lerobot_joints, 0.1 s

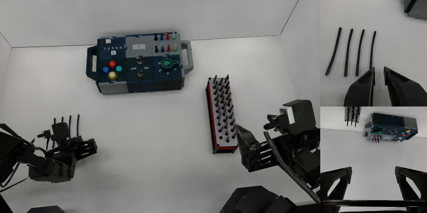R joints 31 -72 46 -17 63 21, 168 -247 385, 79 22 -57, -23 97 6, 71. L joints -24 20 69 -28 -45 -7, 300 227 48, 72 2 -69, 12 -99 9, 13. Camera -31 -39 931, 43 -2 -90, -9 -100 -2
{"right_j1.pos": 31.2, "right_j2.pos": -72.4, "right_j3.pos": 46.5, "right_j4.pos": -16.7, "right_j5.pos": 63.1, "right_j6.pos": 20.5, "right_grip.pos": 100, "left_j1.pos": -24.4, "left_j2.pos": 19.5, "left_j3.pos": 68.6, "left_j4.pos": -28.3, "left_j5.pos": -44.9, "left_j6.pos": -6.7, "left_grip.pos": 19}

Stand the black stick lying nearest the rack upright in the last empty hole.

{"right_j1.pos": 31.2, "right_j2.pos": -72.4, "right_j3.pos": 46.5, "right_j4.pos": -16.7, "right_j5.pos": 63.1, "right_j6.pos": 20.5, "right_grip.pos": 100, "left_j1.pos": -23.2, "left_j2.pos": 22.7, "left_j3.pos": 68.7, "left_j4.pos": -27.6, "left_j5.pos": -48.3, "left_j6.pos": -3.9, "left_grip.pos": 20}
